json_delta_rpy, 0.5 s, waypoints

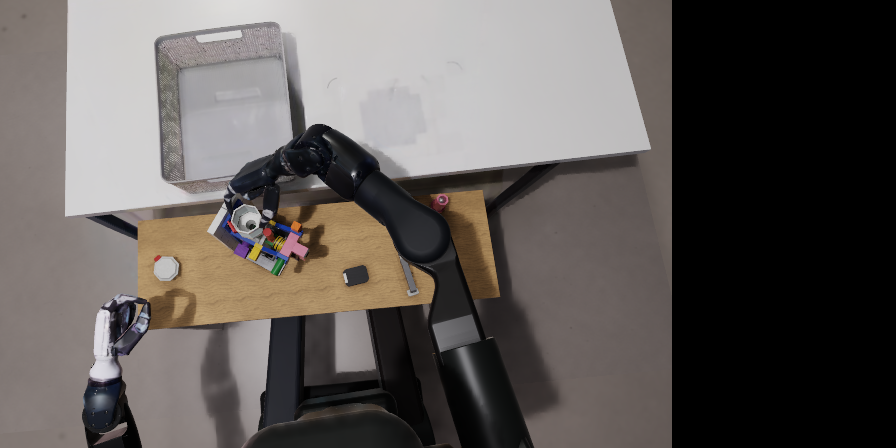R 448 111 169, -77 43 -46, 53 84 -11, 55, tips -56 80 162, -59 150 173, -48 91 112, -66 101 104, -85 106 97. L 321 307 184, 41 -91 7, 84 41 35, 0, tips -4 104 160, -6 136 166, 13 109 112, 26 107 111, 47 108 113. Camera 208 -24 1061, 22 -3 -97, -16 -99 -1

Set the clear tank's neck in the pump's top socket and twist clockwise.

{"right": {"position": {"x": 1.1, "y": -1.7, "z": -4.1}, "rotation": {"roll": -0.2, "pitch": -0.1, "yaw": -0.2}, "grip": 0.07, "thumb": {"thumb_x": 0.0, "thumb_y": -0.1, "thumb_z": 0.0}, "index": {"index_x": 0.0, "index_y": -0.3, "index_z": 0.0}, "middle": {"middle_x": 0.1, "middle_y": 0.0, "middle_z": -0.1}}, "left": {"thumb": {"thumb_x": -0.1, "thumb_y": -0.5, "thumb_z": 0.2}, "index": {"index_x": 0.0, "index_y": -0.6, "index_z": -0.3}, "middle": {"middle_x": 0.0, "middle_y": 0.0, "middle_z": -0.1}}}
